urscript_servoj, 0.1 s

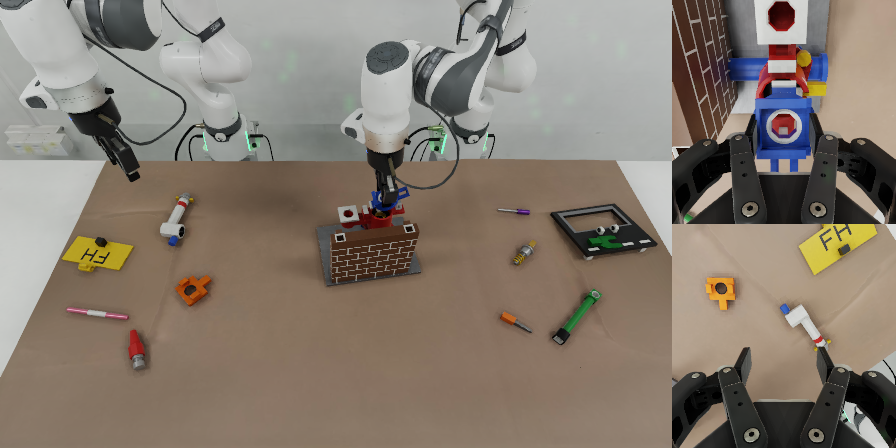R joints -3 -14 -4 -116 -1 102 39, 481 -463 296, 0 -1 -100, -70 -72 1, 66. L joints -35 4 -8 -110 5 111 41, 455 75 188, -1 9 -100, -99 -15 0, 46. Camera 1058 -40 876, -60 1 -80, 0 100 1
servoj([-0.0607, -0.2515, -0.0667, -2.0274, -0.0167, 1.7779, 0.6785]) # right
rq_move(64) # right
servoj([-0.6059, 0.0664, -0.1318, -1.9141, 0.0830, 1.9351, 0.7224]) # left
rq_move(120) # left

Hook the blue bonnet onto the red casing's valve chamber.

servoj([-0.6062, 0.0751, -0.1321, -1.9060, 0.0816, 1.9314, 0.7239]) # left
rq_move(237) # left
